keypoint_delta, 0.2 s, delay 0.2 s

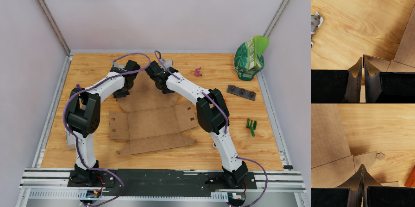R 82 889 598, 32 76 57, 94 -34 -7, 0. L -213 890 560, -45 81 38, 88 34 32, 2. Camera 956, -1 87 50, 100 1 0

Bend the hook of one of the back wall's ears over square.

R507499498502501501526488497 L495500498496500501477488492
